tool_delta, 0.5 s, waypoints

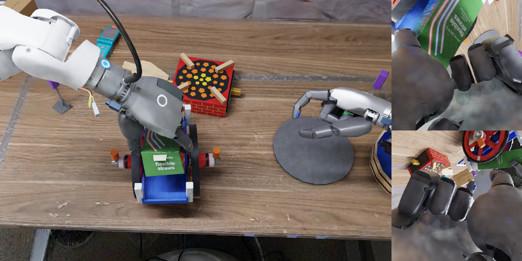R 214 618 437, -83 53 -18, 18 -5 -98, 31, tips -54 -140 239, -50 -179 238, -21 -141 139, -5 -146 136, 10 -155 126. L -64 628 393, -5 98 18, 99 3 11, 70, tips -55 124 231, -57 209 230, -19 147 133, 3 148 132, 18 156 121. Camera 848, 1 83 56, 100 -1 0

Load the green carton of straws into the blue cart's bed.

R500500500500500500502t500500500i500500500m500500500 L489500515500500501458t500500500i500500500m500500500r500500500
